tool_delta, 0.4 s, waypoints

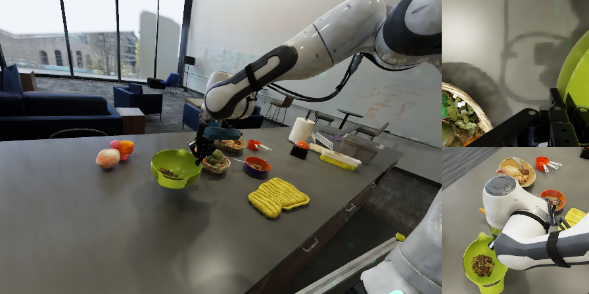R -12 362 598, -8 100 -4, -82 -8 -57, 5. Camera 476, 9 42 90, 98 -21 0

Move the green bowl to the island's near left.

R592578501499507451495
